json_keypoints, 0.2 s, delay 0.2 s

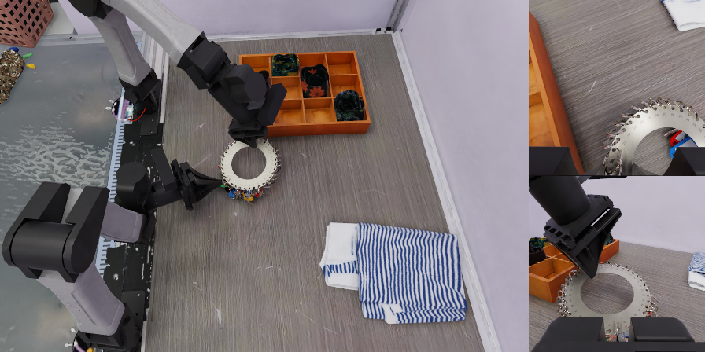R 203 20 53, 93 35 -11, 36 -93 5, 1. L 301 124 76, 53 -22 -82, -42 -91 -3, 28. Camera 291 -361 832, 3 45 -89, 100 -7 0
{"right": {"points": [91.2, -22.6, 66.0, 198.8, 29.9, 52.8, 206.5, 10.0, 53.9]}, "left": {"points": [237.5, 150.0, 174.7, 290.8, 101.8, 75.6, 310.8, 145.3, 76.8]}}

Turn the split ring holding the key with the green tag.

{"right": {"points": [91.9, -18.6, 89.1, 199.9, 33.7, 78.8, 207.1, 15.0, 79.2]}, "left": {"points": [236.8, 150.6, 174.3, 294.8, 114.6, 75.1, 303.2, 132.8, 75.5]}}
